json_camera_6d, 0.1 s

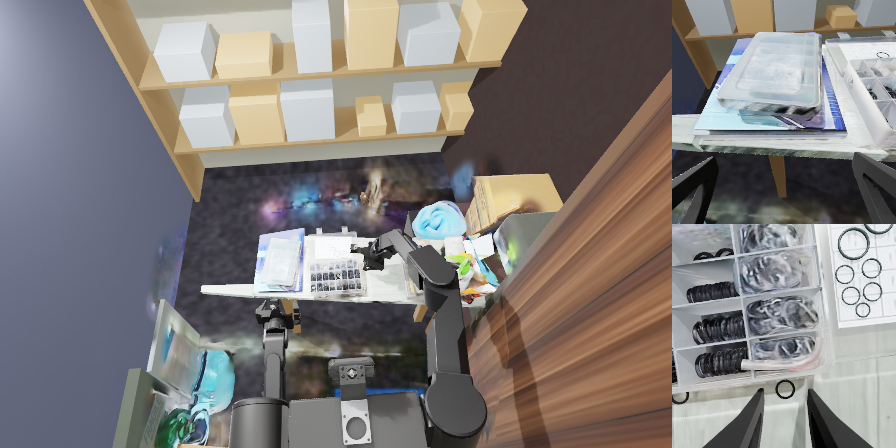R 114 156 1461, -38 49 79, 9 -83 56, 31. L -197 280 1350, -4 -56 83, 100 -5 1, 99. Camera 1335, -3 -55 -83
{"right": {"position": [0.114, 0.156, 1.461], "rotation": [-0.922, -0.279, -0.267, 0.090, -0.827, 0.555], "gripper": 0.031}, "left": {"position": [-0.197, 0.280, 1.350], "rotation": [-0.034, -0.830, -0.557, 0.999, -0.050, 0.013], "gripper": 0.099}}

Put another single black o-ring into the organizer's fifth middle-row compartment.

{"right": {"position": [0.110, 0.158, 1.468], "rotation": [-0.929, -0.265, -0.259, 0.083, -0.830, 0.551], "gripper": 0.031}, "left": {"position": [-0.197, 0.280, 1.350], "rotation": [-0.034, -0.830, -0.557, 0.999, -0.050, 0.013], "gripper": 0.099}}
